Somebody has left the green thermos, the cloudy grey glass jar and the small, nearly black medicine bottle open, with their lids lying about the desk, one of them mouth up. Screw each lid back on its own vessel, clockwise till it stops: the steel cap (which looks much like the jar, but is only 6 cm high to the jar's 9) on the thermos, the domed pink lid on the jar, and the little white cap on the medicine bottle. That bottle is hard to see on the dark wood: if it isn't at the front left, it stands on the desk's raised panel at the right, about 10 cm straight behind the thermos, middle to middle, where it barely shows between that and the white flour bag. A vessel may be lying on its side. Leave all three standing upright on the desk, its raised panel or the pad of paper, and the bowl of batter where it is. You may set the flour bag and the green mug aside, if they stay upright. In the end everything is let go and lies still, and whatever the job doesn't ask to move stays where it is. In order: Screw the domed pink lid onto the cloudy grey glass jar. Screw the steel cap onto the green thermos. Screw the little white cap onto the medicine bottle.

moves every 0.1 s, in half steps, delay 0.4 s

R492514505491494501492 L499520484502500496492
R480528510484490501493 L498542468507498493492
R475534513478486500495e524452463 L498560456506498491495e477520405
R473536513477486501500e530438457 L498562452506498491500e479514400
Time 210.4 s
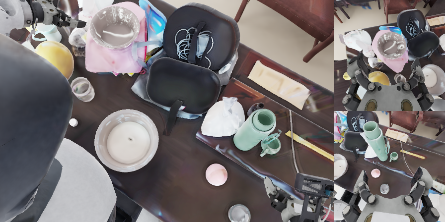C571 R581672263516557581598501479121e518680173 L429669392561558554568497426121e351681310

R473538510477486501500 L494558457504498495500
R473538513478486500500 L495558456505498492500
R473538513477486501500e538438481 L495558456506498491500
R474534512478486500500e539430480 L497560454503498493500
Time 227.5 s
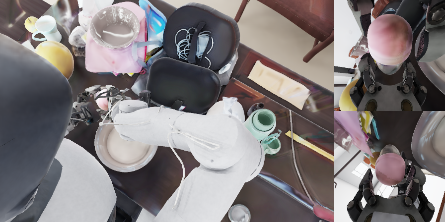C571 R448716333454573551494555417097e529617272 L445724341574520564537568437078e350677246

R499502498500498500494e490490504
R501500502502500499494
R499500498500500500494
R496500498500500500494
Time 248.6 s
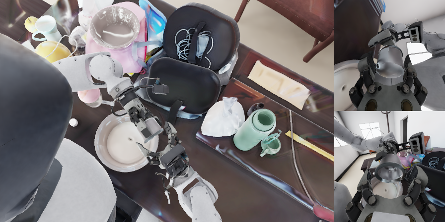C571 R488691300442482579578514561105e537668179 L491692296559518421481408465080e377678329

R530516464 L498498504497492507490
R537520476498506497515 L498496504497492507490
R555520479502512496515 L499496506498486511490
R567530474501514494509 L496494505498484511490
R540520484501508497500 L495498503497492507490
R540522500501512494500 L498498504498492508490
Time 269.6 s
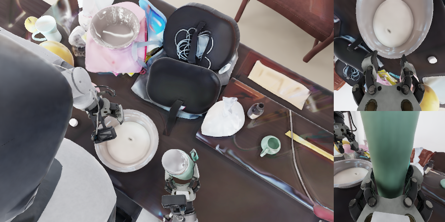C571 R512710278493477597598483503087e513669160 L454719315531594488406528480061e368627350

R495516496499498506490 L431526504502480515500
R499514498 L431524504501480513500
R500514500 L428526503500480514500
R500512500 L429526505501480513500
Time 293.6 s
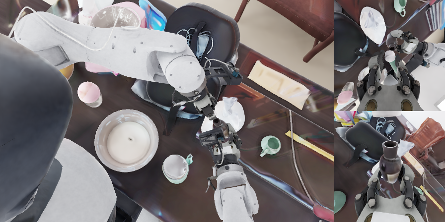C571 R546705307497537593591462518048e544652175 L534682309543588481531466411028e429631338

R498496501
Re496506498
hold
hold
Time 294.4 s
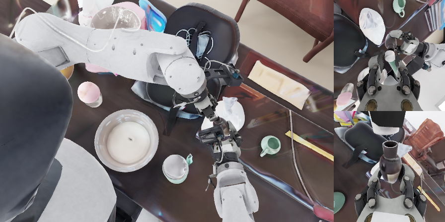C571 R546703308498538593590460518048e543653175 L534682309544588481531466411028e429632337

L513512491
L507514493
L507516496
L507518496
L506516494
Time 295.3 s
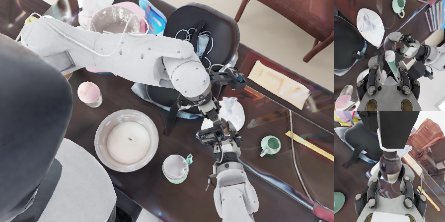C571 R546703308498538593590460518048e543653175 L537685307544588481530465411028e432633335

L505514497
R497496502 L503510498
R495496503 L502508499
R494496502 L500508500
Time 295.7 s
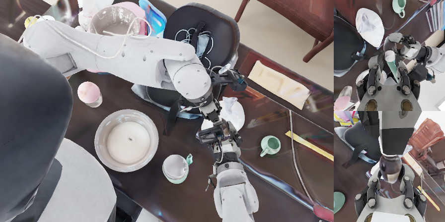C571 R546704308499538593590460518048e543653175 L538687307544588481531465411028e433634334

R494494502 L502508499
R494494502 L502508499
R495494503 L500506500
R495494503 L500506500
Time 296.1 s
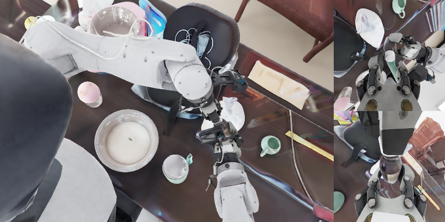C571 R546704308499538592590460518048e543653175 L539687307544588480530465411028e434634334

R495494503 L500506500
R495494503 L500506500
R494494502 L500506500
R494494502 L500506500
R495494503 L500506500
R495494503 L500506500
R495494503 L500506500517534494500
R495494503 L500506500535570485500
R494494502 L498506501541580483500
R494494502 L498506501541580483500
R495494503 L500506500523544492500
R495492503 L500506500506508498500e502506499
R495492503 L500506500e502512499
R495494503 L499506498
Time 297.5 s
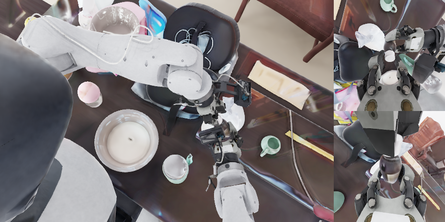C571 R546704308499538592590460518048e543653175 L539688307544588480480487403028e434630334

R495492503 L499504498
R495492503 L500504500
R495492503 L500504500
R495494503 L500506500
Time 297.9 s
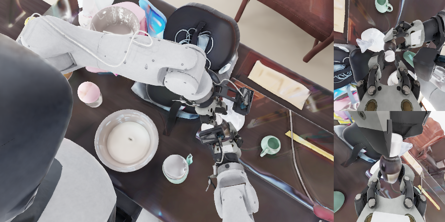C571 R547705307499539592590460518048e543653175 L539688307544588480469494405028e434630334

R495494503 L500506500
R495494503 L500504500
R495494503 L500504500
R495494503 L500506500
R495494503 L500506500
R495494503 L500506500519538493500
R495494503 L500506500537574483500
R497494502 L500504500541582483500
R497496502 L500504500543582482500
L500502500543582482500e503492498
L499502498541582483500e502494499
L501504497540582481500
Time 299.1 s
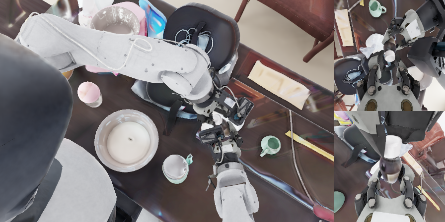C571 R546704308499538592590460518048e543653175 L539688307544587479438513423028e434628334

L499504498540582481500
L499504498545588481500e507438488
L496504498549596480500e511418481
L493504500556604481500e514420474
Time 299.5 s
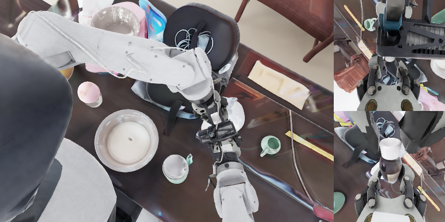C571 R546703308498538593590460518048e543653175 L539688307544588479410540480028e434624333

R494500499 L491504501556602481500e512438474
R494500499 L494504502549588483500
L497504502544584484506
L498504501544584484500
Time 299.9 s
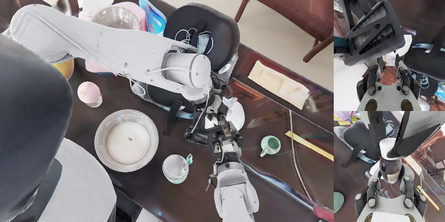C571 R547704308499538593590460517048e543653175 L539688307545587478420550532029e435617333

L498504501543582482500
L498504501527546490521
L498504501509510499521
R506504498 L500502500501500502514e499508503
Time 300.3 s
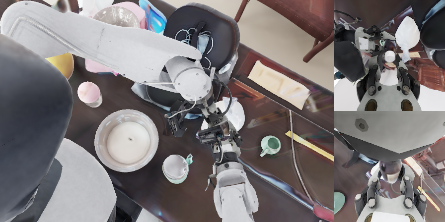C571 R546703308498537593590460518048e543653175 L539688307543587479473535590030e437607328

R506504498 L501500502e499508506
R506504498
R504504500
hold
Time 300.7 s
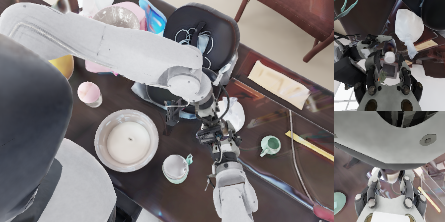C571 R545703308497537593590460518048e543653175 L539689307543588480510518598047e438604326

hold
hold
hold
hold
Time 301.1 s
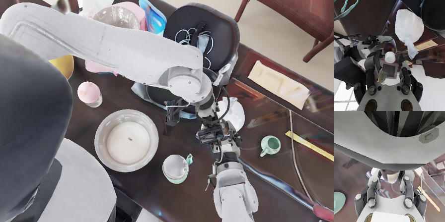C571 R545703308498537593590460518048e543653175 L539689307542588480510518598050e438605326

L498498501
L497494502
R500522486504498507490 L494492502
R502546473508498512490 L494488502
R497566459508498516490 L496488500
R487564454510496520490 L496488500
R487562454508496521490 L494492499
R488562455508500521490 L496490500e492502510
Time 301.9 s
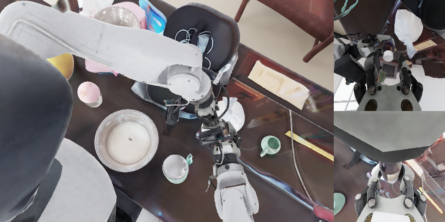C571 R546705307496534594591462518048e543654174 L538688308542588480509518598050e437604327

R487562458511502524490 L497490499e492504510
R486556464507500522490 L498492497
R488558470506506525490 L496492498
R487554475507510526490 L496490500
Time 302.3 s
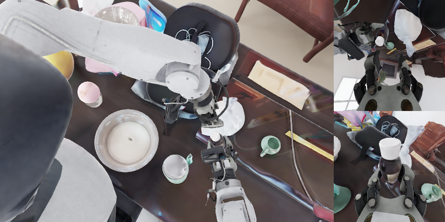C571 R544716298489526596594472518048e539658172 L537686308542588480510517598050e436603327

R486542483503508519490 L496492500
R491534489502506515490 L497492499
R495532492504506514490 L499490498
R493532493502504511490 L499488498
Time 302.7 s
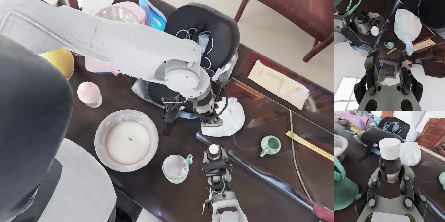C571 R541728291488518598598488515048e533665171 L537684309542588480509518598050e435604329

R496526498502502506490 L500488500
R500520500e482522505 L499490498
R500518500499502503490e483518504 L499490498
R502508499 L499494498
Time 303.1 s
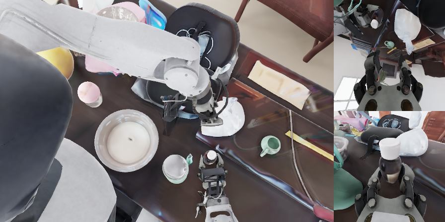C571 R539736289490515598599498510048e528671172 L536683309542588480510518598050e434603329

R500508500 L499494498
R500510500 L499492498
R500510500 L499490498
R500506500 L499492498
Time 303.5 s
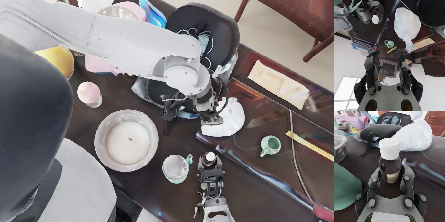C571 R539740288491514599600500509048e525675173 L536681309542588480510518598050e434602329

R498506501 L499492498
R498508501 L499490498e494502506
R498506501 L499490498e494502506
L498496497
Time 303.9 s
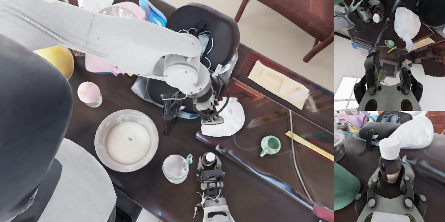C571 R539742288491515599600501509048e525676174 L536680309542588480510518598050e433601329

hold
hold
hold
hold
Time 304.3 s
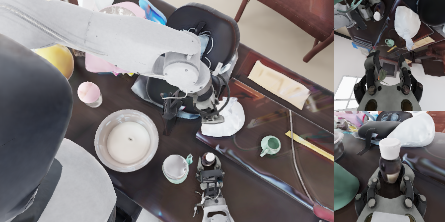C571 R539743288491515599600501509048e524677174 L536678309543588480509518598050e433601329

R500500500500500500536
R500500500500500500536
R500500500500500500531
R500502500500500500512
hold
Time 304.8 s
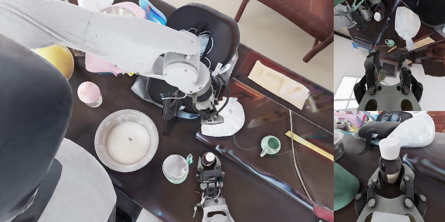C571 R539743288491514599600501509050e524677174 L536678309542588480510518598050e433601329

hold
hold
hold
R502496473
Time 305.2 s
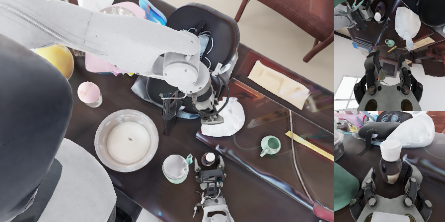C571 R539743288491514599600501509083e524677175 L536678309542588480510518598050e433601329

R504492447
R508492431
R508490431
R506492439
R504494462
R506474454
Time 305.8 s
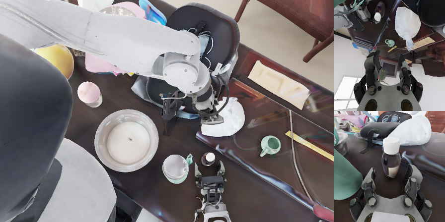C571 R539742282491514599600501509083e525674171 L536678309542588480510518598050e433601329

R507450436
R501470454
R496494483
hold
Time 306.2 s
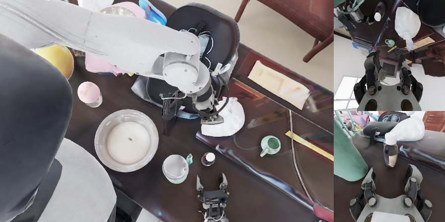C571 R540741272491514599600501509083e527668167 L536678309542588480510518598050e433601329

hold
hold
hold
hold
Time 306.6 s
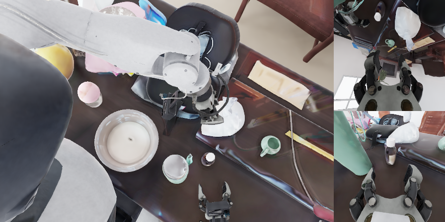C571 R541735264491514599600501509083e530658164 L536678309542588480510518598050e433601329

hold
hold
hold
hold
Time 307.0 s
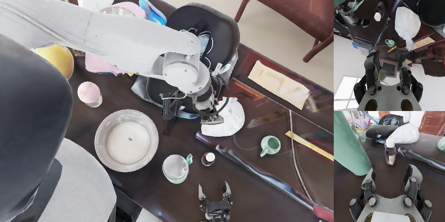C571 R541735264491514599600501509083e530658164 L536678309542588480510518598050e433601329

hold
hold
hold
hold
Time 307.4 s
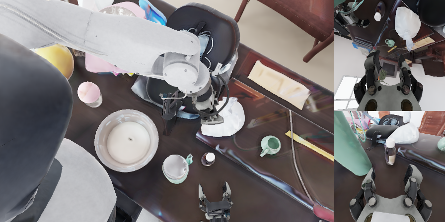C571 R541735264491514599600501509083e530658164 L536678309542588480510518598050e433601329

hold
hold
hold
hold
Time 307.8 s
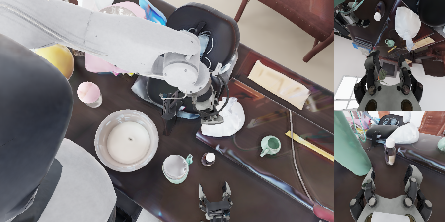C571 R541735264491514599600501509083e530658164 L536678309542588480510518598050e433601329

done
